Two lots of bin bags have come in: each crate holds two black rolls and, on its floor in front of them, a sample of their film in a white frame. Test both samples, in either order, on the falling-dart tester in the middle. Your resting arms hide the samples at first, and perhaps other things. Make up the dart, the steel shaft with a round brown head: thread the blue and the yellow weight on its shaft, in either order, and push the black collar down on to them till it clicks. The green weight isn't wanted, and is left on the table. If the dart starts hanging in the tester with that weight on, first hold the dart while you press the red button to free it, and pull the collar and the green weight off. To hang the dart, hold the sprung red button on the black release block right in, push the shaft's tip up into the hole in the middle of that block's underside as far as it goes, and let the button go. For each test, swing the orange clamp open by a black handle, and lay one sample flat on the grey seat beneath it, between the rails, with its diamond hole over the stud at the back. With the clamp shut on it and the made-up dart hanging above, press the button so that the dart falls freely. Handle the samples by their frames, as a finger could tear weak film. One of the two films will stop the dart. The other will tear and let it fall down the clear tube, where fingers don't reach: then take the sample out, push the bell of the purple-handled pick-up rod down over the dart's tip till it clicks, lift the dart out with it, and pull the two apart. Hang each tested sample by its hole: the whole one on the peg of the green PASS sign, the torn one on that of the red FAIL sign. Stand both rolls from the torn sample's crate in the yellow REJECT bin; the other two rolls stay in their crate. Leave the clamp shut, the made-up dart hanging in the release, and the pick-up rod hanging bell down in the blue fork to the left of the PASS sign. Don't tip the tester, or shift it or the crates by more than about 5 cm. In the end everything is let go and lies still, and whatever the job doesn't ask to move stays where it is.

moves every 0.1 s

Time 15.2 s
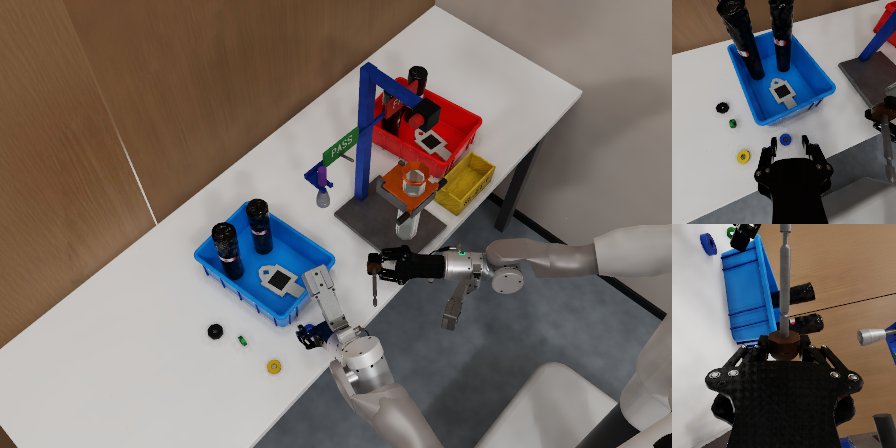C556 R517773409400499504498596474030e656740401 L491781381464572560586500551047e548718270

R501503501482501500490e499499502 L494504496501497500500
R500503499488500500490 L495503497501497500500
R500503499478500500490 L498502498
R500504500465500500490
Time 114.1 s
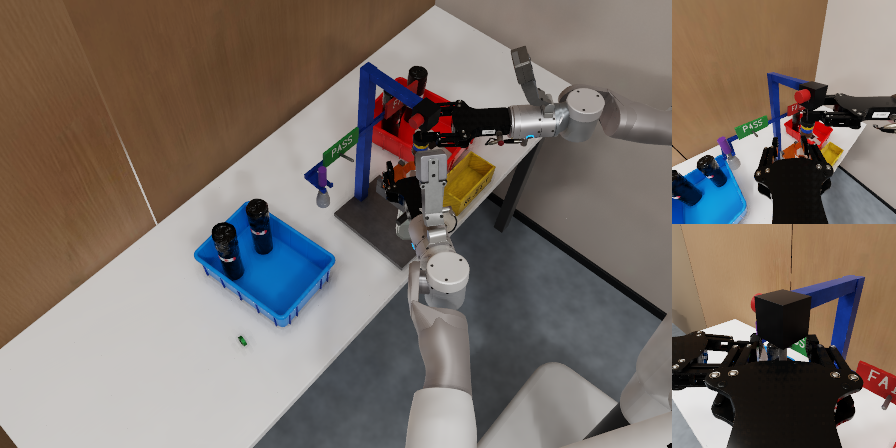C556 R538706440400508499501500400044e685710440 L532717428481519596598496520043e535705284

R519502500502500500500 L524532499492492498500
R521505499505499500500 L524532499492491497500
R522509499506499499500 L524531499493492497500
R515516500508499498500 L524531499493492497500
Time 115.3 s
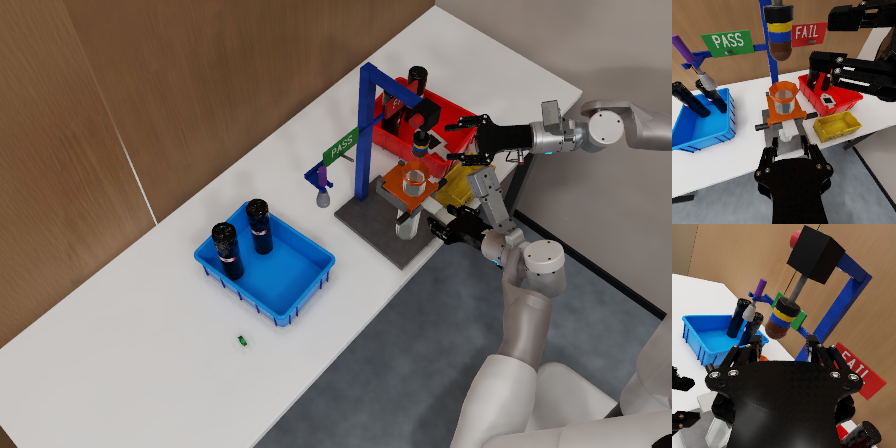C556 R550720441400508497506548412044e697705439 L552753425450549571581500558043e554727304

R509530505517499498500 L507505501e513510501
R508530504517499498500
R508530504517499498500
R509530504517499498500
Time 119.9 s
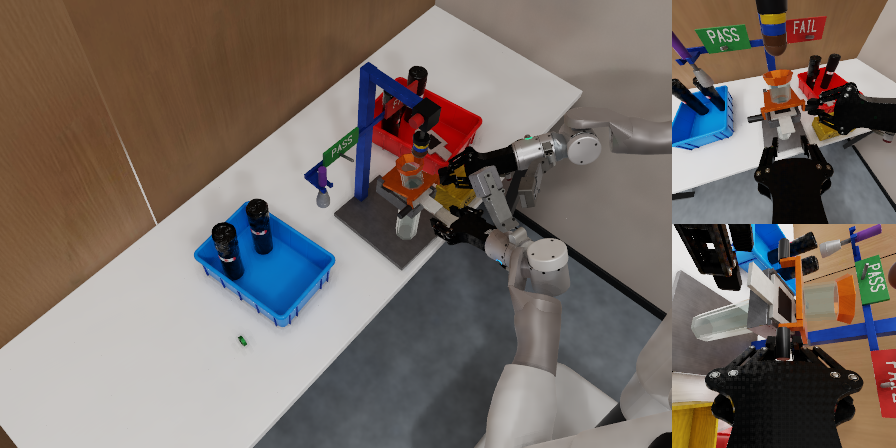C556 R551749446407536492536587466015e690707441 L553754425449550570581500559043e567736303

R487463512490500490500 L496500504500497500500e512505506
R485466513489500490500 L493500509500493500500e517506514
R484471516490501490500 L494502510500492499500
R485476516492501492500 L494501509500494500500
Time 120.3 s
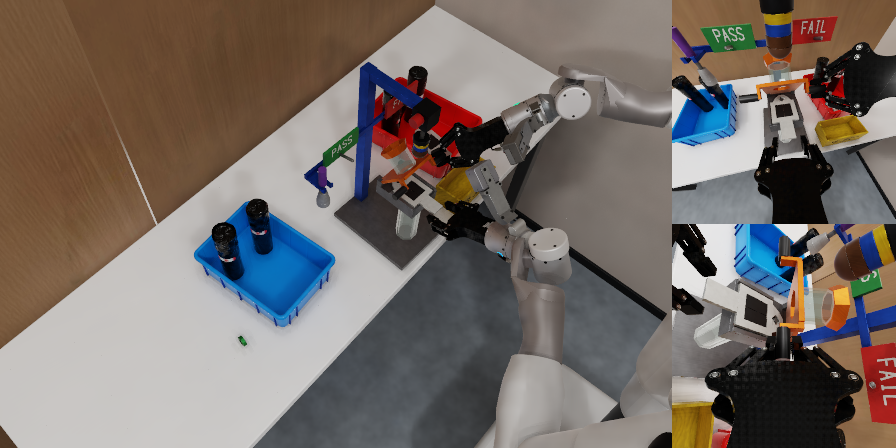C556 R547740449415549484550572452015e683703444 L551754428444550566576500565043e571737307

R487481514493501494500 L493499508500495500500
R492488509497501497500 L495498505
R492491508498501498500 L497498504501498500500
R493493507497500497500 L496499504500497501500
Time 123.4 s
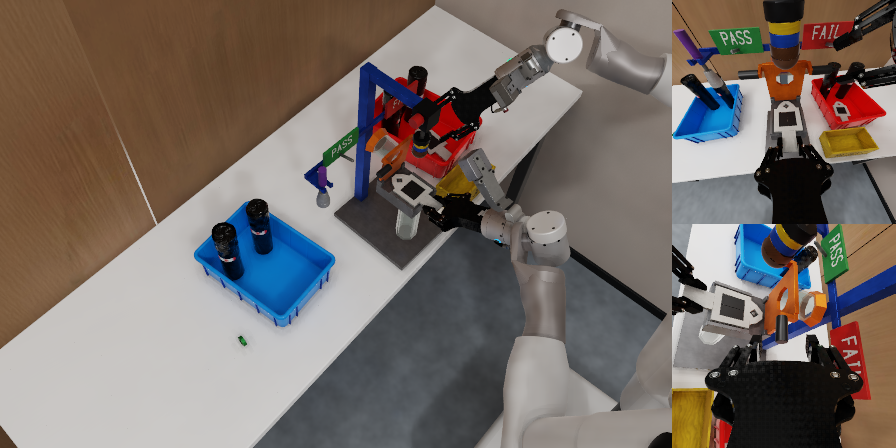C556 R547728458422558478559558443044e674697447 L547753432438550560569500572026e575737313

R514491503 L501481499
R507497500 L491483491505500505490
R503499500 L480490481510500509490
R502501499 L485503481505500507490
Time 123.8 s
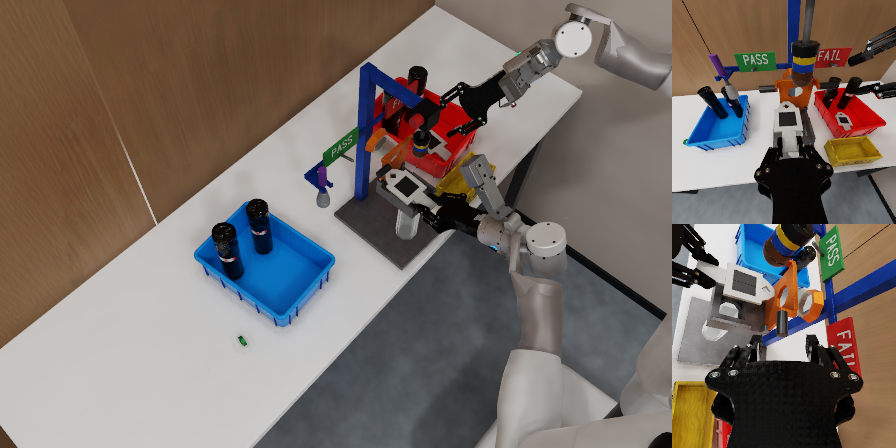C556 R550726459422558478559558443044e677696447 L542747427434540564569499572026e572737307

L485505480505500507490e497503470
L481502478509501509490e496502463
L480508475507499508490
L479506476508499509490
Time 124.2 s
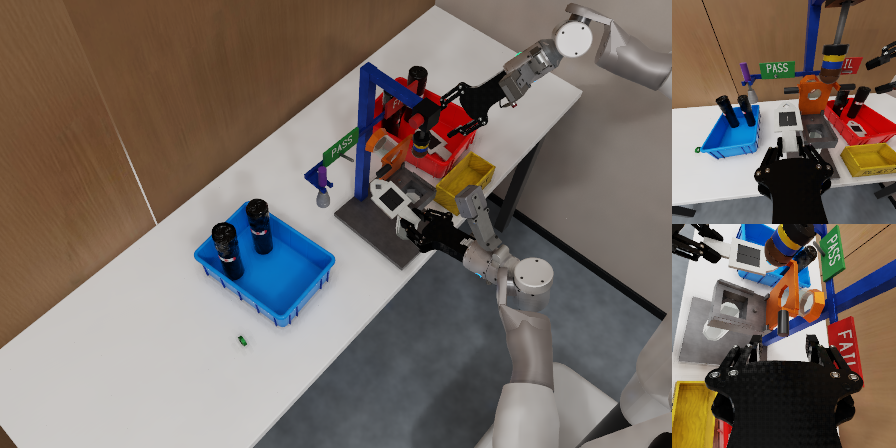C556 R550726459422558478559557443044e677696447 L535747420430525567569499573026e570738296

L477505477510501511490
L482509481506500508490
L485506492507500509490
L484499501511501512490
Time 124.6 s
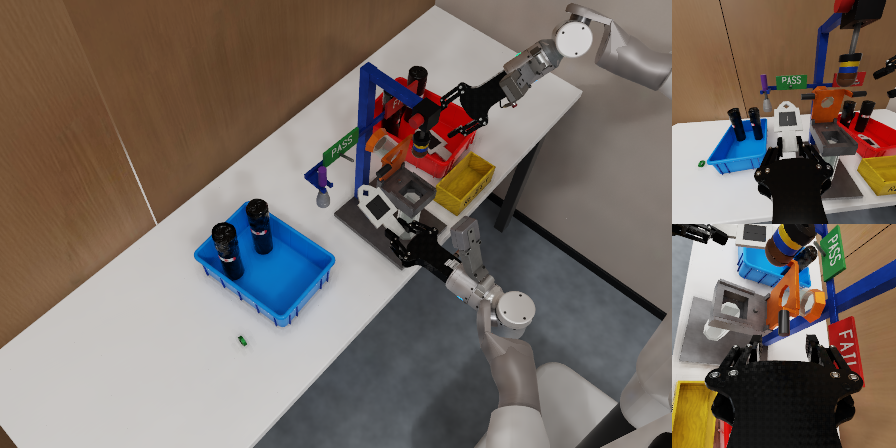C556 R550727459422558477559557443044e677696447 L526746414428501570570498572026e567736289

L481501508511500514490
L483497515512499514490
L485496519513500514490
L485496519512500513490
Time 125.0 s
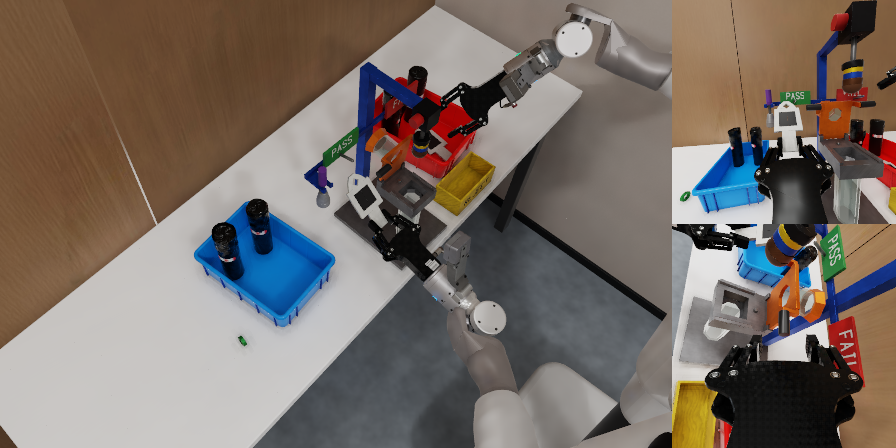C556 R550727459422558477559557443044e677696447 L520744418430476567569499572026e567736297

L490499512506500508490
L494498512505500507490
L495497513507500508490
L495498513506500506490
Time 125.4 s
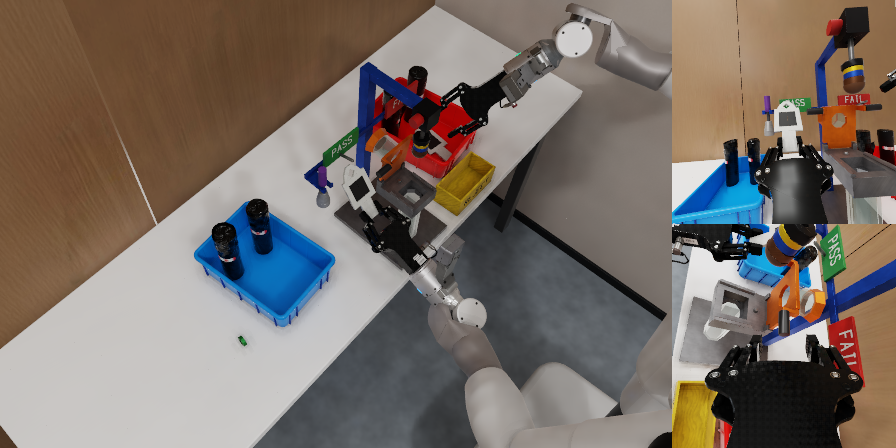C556 R550727459422558477559557443044e677696447 L516743423434459563569500572026e569735310

L500499511503500503490
L504500509
L506499509
L505499508
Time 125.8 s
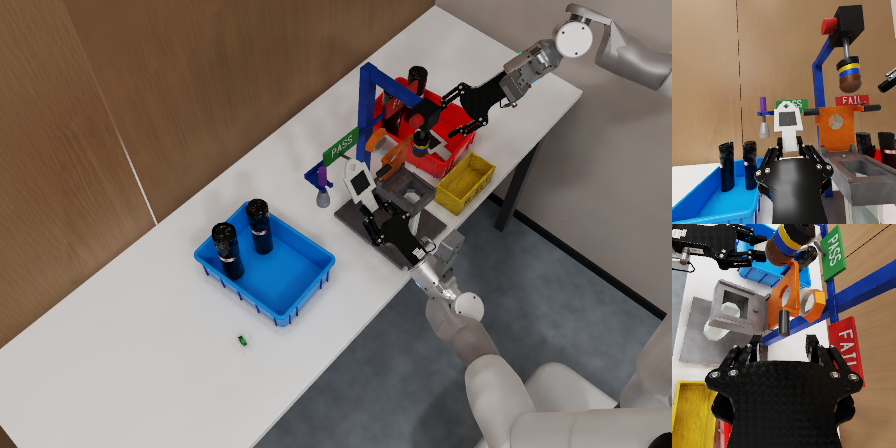C556 R550727459422558477559557443044e677696447 L516743426435457562569500572026e570734315

L506499507
L506500507
L504500505
L503499503
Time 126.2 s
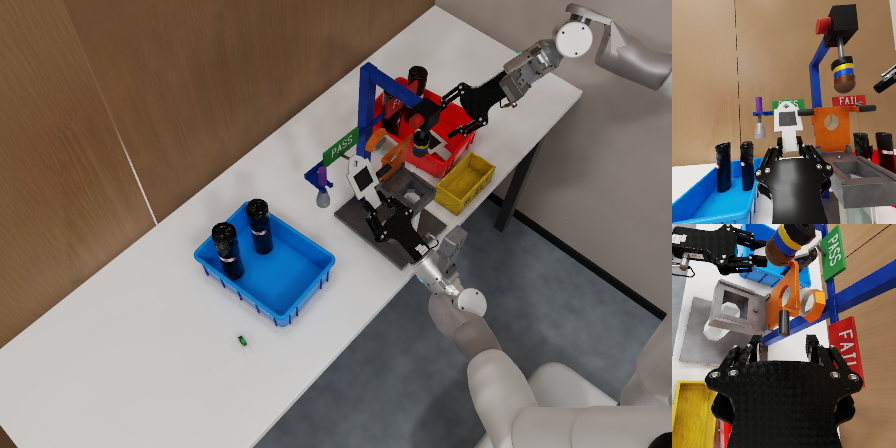C556 R550727459422558477559557443044e677696447 L518743428435457562569500572026e571734317

L502500501e496497503
L502500501e496497503
hold
hold
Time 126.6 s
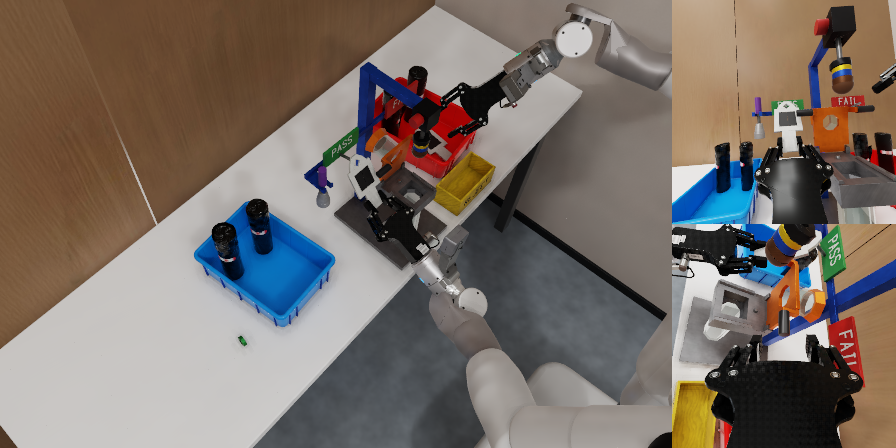C556 R550727459422558477559557443044e677696447 L518742428435457562569500572026e570734318

hold
hold
hold
hold
hold
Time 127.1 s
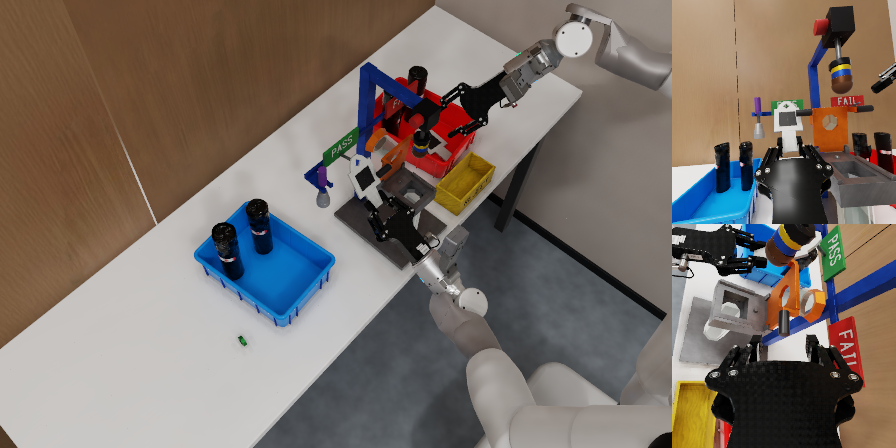C556 R550727459422558477559557443044e677696447 L519743428435457563569500572026e570734318

hold
L499500500
L498499501
L496500504
L494502506
L494501507
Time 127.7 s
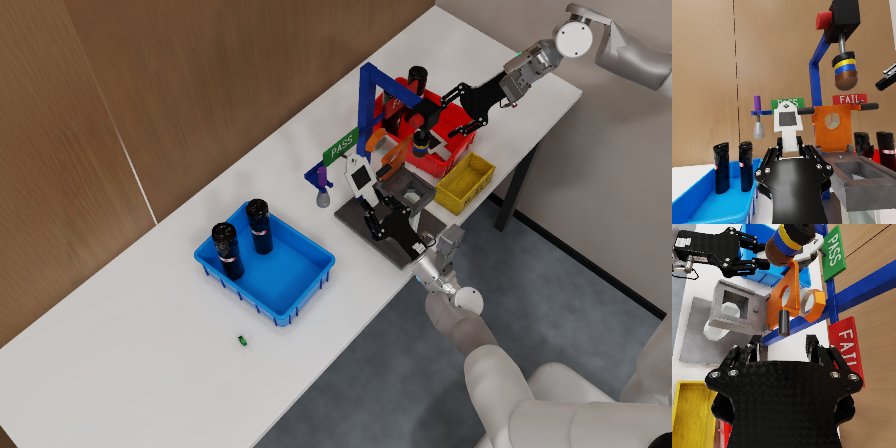C556 R550727459422558477559557443044e677696447 L517743430435457563569500572026e570733320

L494500507
L495500506
L496501505
L496501505
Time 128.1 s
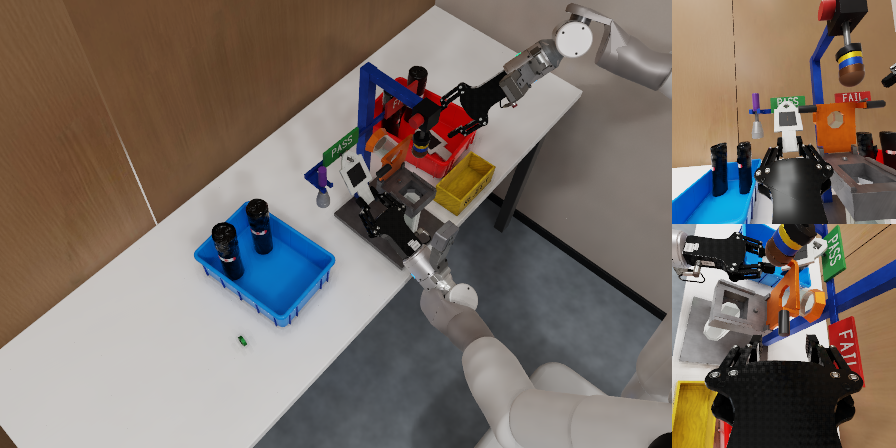C556 R550727459422558477559557443044e677696447 L515744432435457563569500572026e570731324

L495500506e500492514
L497499504e499494511
L500499502
hold
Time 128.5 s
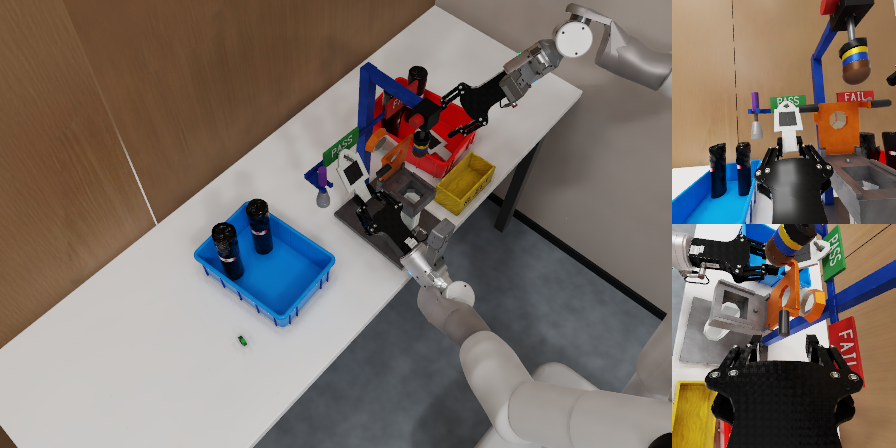C556 R550727459422558477559557443044e677696447 L513744433435457562569500572026e570730327

hold
hold
R500507507497508500528 L501500501501500501523
R501514514494515500528 L501500501501500501523
R503520516493517499517 L501499502500500500519
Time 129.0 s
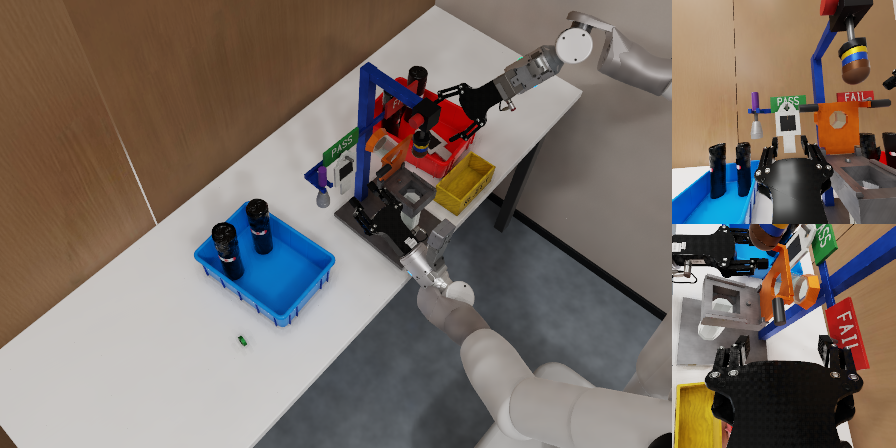C556 R550730463419557485550554432070e679698447 L514744433435456562569500572045e570729327

R503519517493517499500 L501500500500500500505
R502519516493516499500 L508501490
R502519516493516499500 L517502482
R502518515493516499500 L526500481497503498500
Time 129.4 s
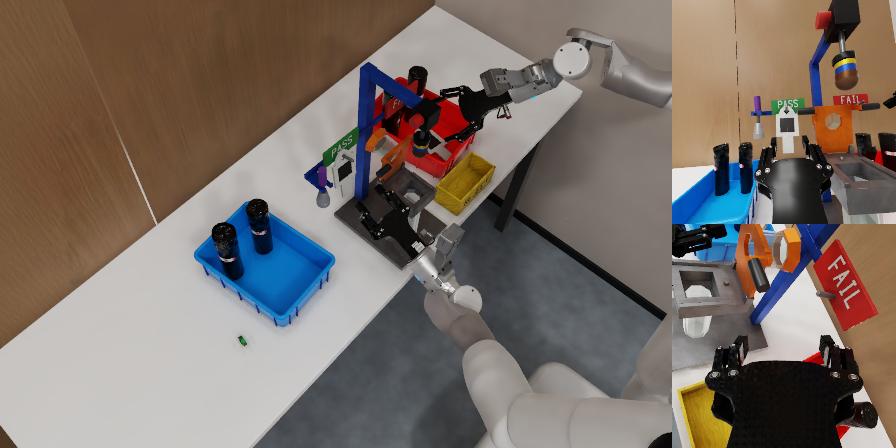C556 R551736469418557498534547419071e682701445 L517743430435456562569500573048e569731322

R501516513493515499500 L532496484494505496500
R501512509495510499500 L524496487496505496500
R501512509495511500500 L525493494493507495500
R501515514494515500500 L529488499489509493500
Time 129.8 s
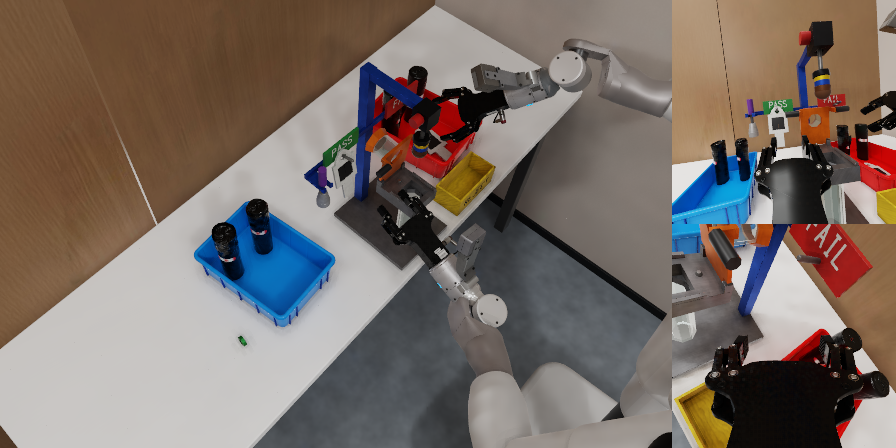C556 R552741475419558509518539410071e682704444 L527741426438466570574503567048e565734305

R501512508496509499500 L522488499493507495500
R500512509496509499500 L522488499493507495500
R501514516494515499500 L528488501489509493500
R501513510495511499500 L522487500493507495500
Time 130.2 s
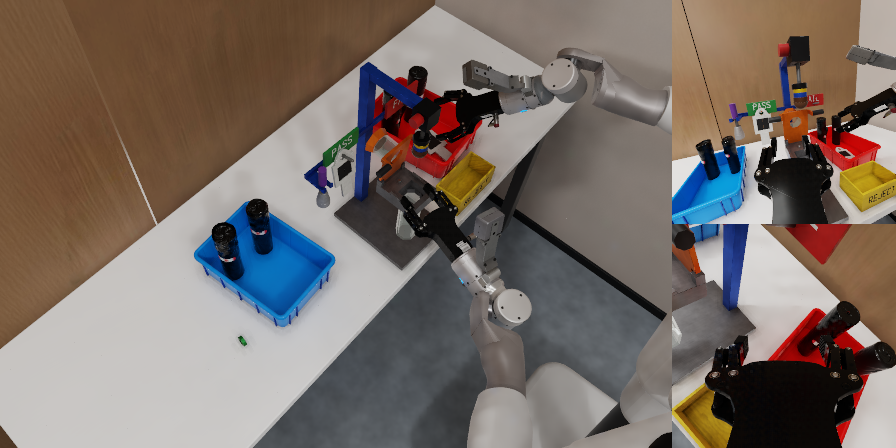C556 R552747480422560519501532405071e680709442 L539736427445484582583505556048e559732295

R501513509495510500500 L521487501493507495500
R502516515494515499500 L528489504489509493500
R502513510496510499500 L520486503494507496500
R501512509495510500500 L518486506494507496500
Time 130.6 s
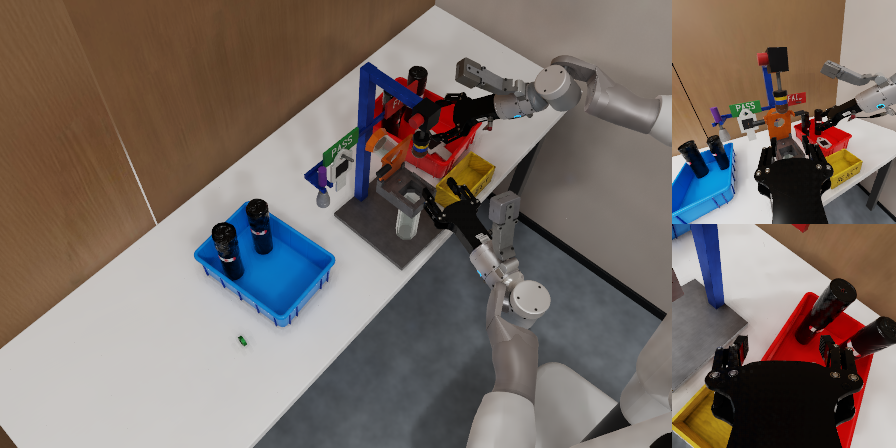C556 R553752484426562527486525404071e677713439 L549733428454499589589504546048e556730292

R502515516494515499500 L524490510488509493500
R501513510496510499500 L518485508494506496500
R501512509495509500500 L517486511495506496500
R503516515494514499500 L525493517489509493500
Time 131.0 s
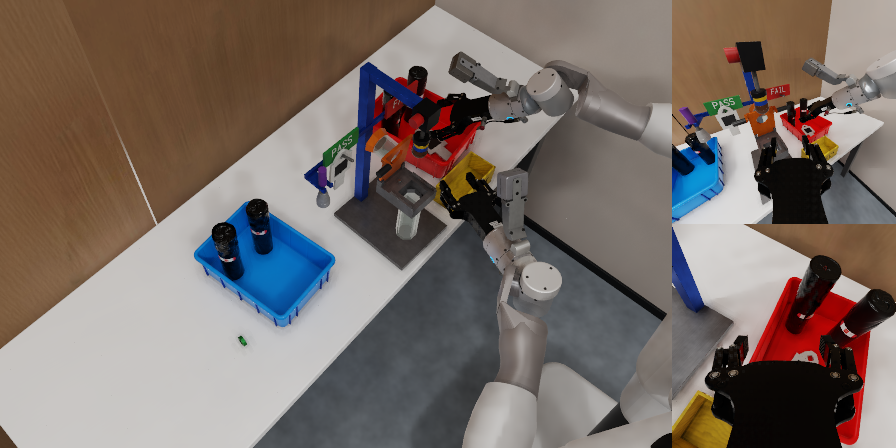C556 R553757490432565535469519407071e673717437 L558732432465518592594502535048e554728294

R502513510495511499500 L518487514495506496500
R500513509495511499500 L511487511498504498500
R502516516494515499500 L513495510494504497500
R502520515492517499500 L507492508497502498500
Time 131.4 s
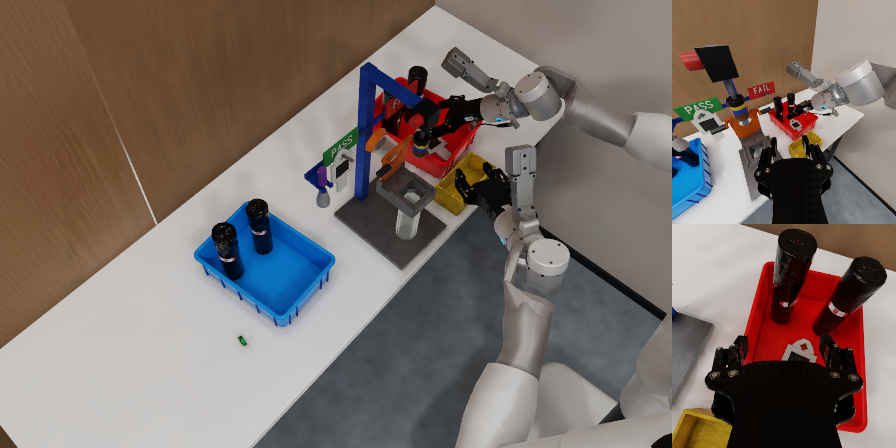C556 R554762495440568542452512413071e666720433 L564729436473526593596500528048e554728300

R502520515492517499500 L501492504
R501518513492515499500 L498498501
R501514512494513500500 L499498501
R501510511495511500500 L499498501
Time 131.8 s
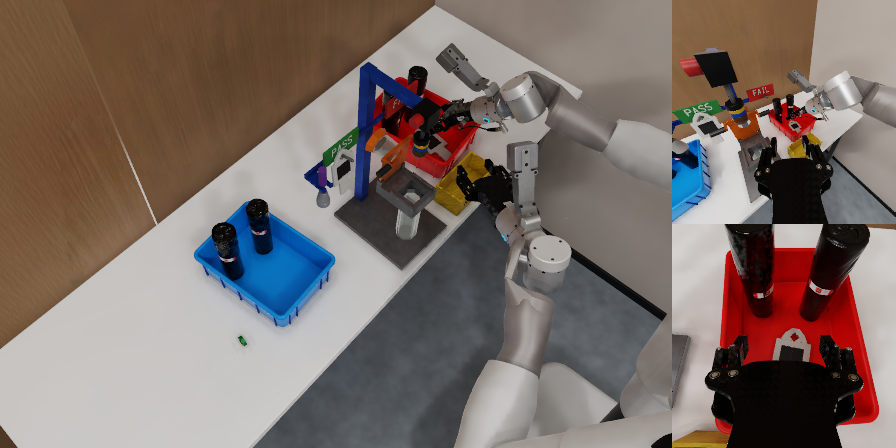C556 R555769501450573547435504424071e657723429 L565728436473526593596500528048e554728301

R500506505497506500500 L498498501
R499504505498505500500 L499499501
R500506506498506499500
R500506505497506499500
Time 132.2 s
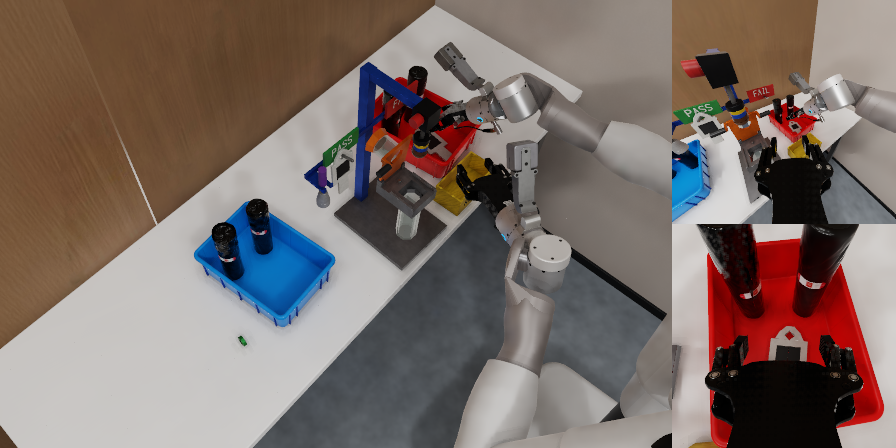C556 R555771503455575548429502430071e653723427 L564728436473526593596500528048e554728301

R500505505497505500500
R500505506498505500500
R501505506498506500500
R500503503498504500500
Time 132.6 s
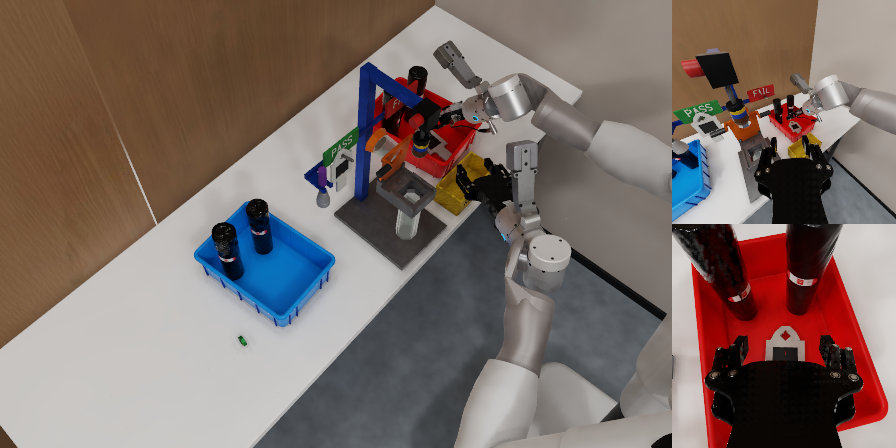C556 R555773505458577549424500435071e649722427 L564728436473526593596500528048e554728301

hold
hold
hold
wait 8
R500506500
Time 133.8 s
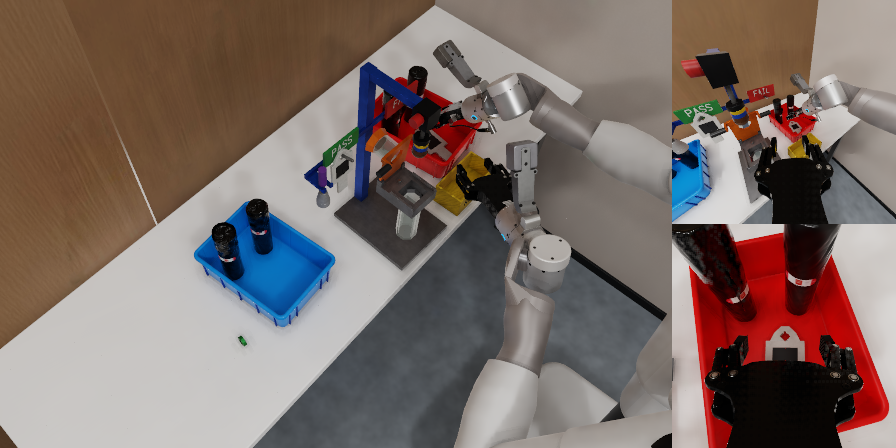C556 R555774505459577549423500436071e649721426 L564728436473526593596500528048e554728301

R500512500
R500520499
R500524499
R501521499
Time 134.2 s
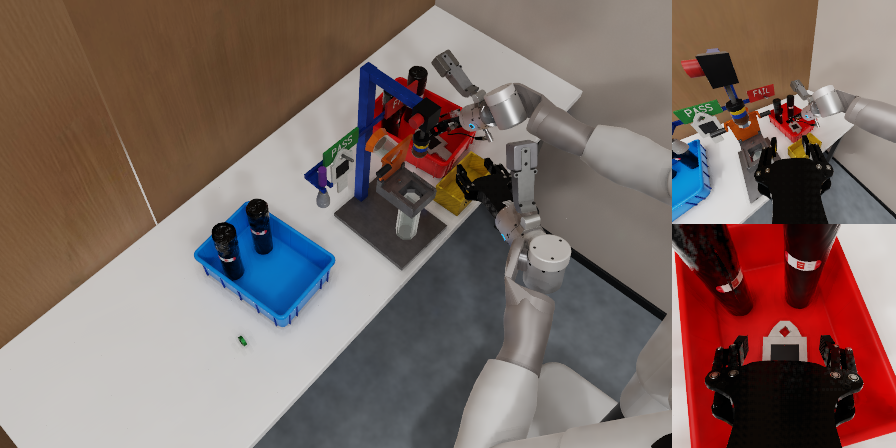C556 R555780505459577549423499436071e648722426 L564728436473526593596500528048e554728301

R500517499
R499514499
R499512499
R500508500
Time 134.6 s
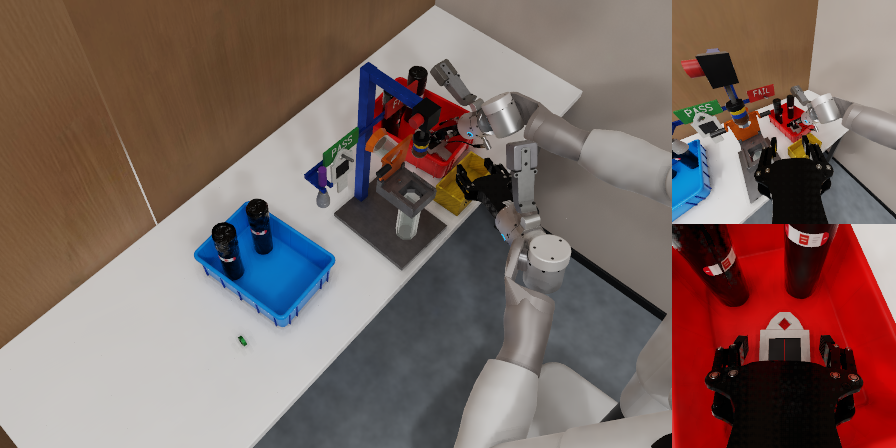C556 R556787505459577549423500436071e647721425 L564728436473526593596500528048e554728301

R499506500
R499506500
R499507499
R500507500
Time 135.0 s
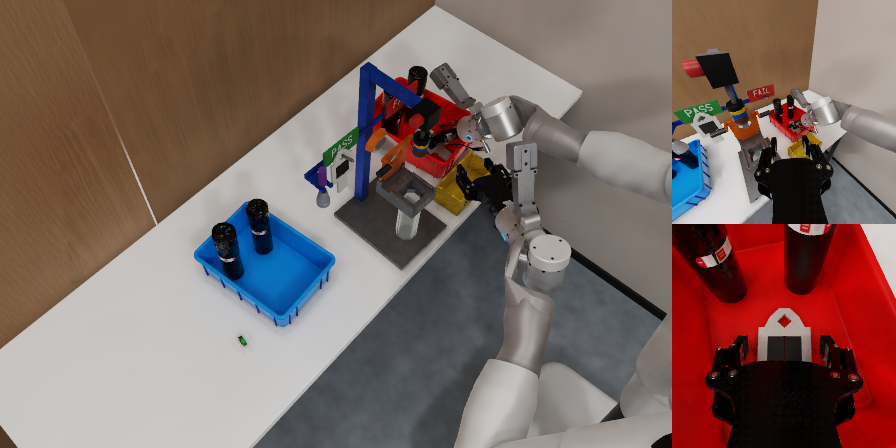C556 R556789505459577549423500436071e646721425 L564728436473526593596500528048e554728301

R499507500
R499504500
hold
hold
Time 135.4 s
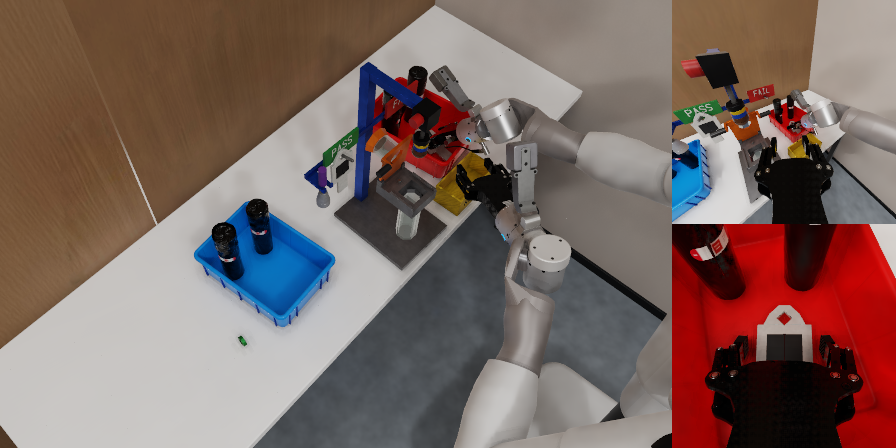C556 R555791505459577549423500436071e645721425 L564728436473526593596500528048e554728301

hold
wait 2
R500500500501500500460 L502507501504495502500
R500501500501500500460 L505515502508490504500
R500502499500500500460 L513527502508490504500
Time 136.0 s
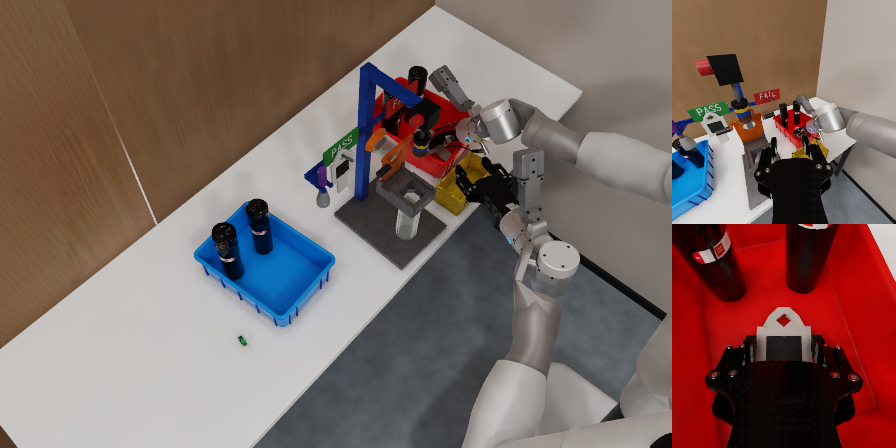C556 R555791505459576549423500436055e645721425 L564728437464517592593502536048e557730302

R501502499500500499460 L513528502508489504500
R501502499500500499460 L512528501507489504500
R501502499500500500460 L512527501507489503500
R501494500 L511526502508489504500
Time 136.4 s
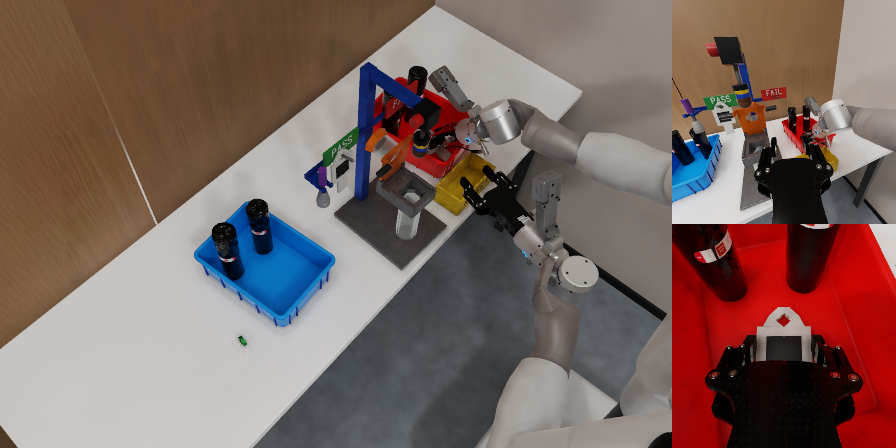C556 R555791505459577549423500436055e645721425 L567738438446499584584502554048e570736309

R501487500 L511526503508489504500
R500473501 L511526502507489504500
R499463502 L510525502507489504500
R498471503 L508518502504493502500e531503513
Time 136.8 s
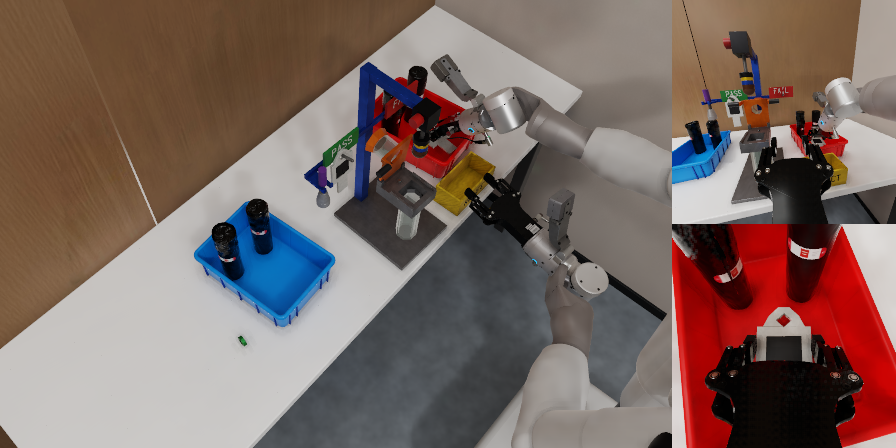C556 R555781504459577549424500436055e648722426 L570745439434485574575500567048e582738317

R499472503 L505510501e518504501
R500467501 L500505499
R498471502 L500503499
R498474493 L500502499
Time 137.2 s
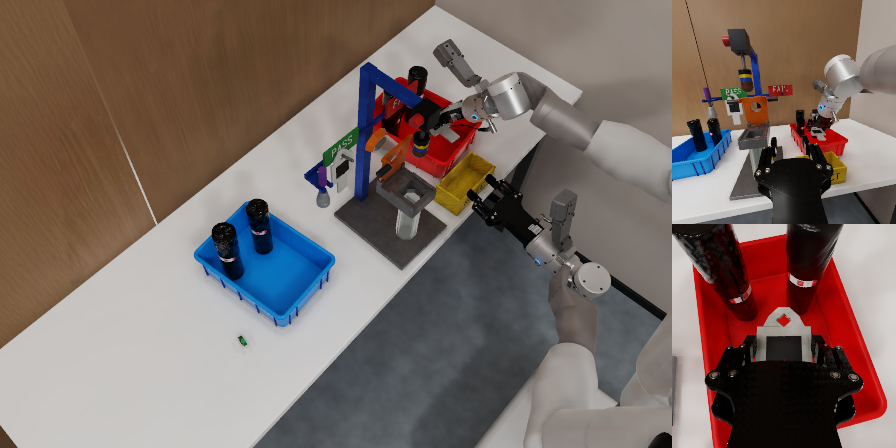C556 R556771504459577549423501436055e649722426 L571747439433485573574500568048e586739318

R500472483 L500502499
R497479486
R496485480500499501490 Le506503495
R499486472 Le507503495
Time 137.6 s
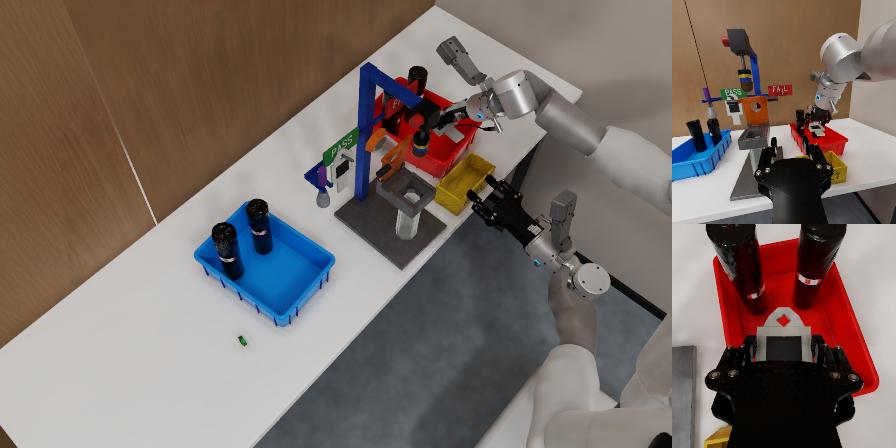C556 R556764496460577549423501436055e650726422 L571747439433486573574500567048e587739317

R496484467e506512488 L500502499
R497485467500499501490e507511490
R499484469
R497484468501498501490
